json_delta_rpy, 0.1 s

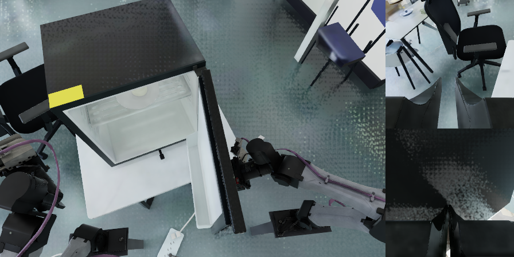R 114 -76 202, -3 83 -56, -18 -55 -81, 0. L 211 491 409, 75 67 1, 64 -72 -26, 17. Camera -46 41 965, 46 -5 -88, -10 -99 0

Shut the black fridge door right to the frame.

{"right": {"position": {"x": 6.6, "y": 11.7, "z": 3.0}, "rotation": {"roll": 0.3, "pitch": -0.6, "yaw": -1.3}}}
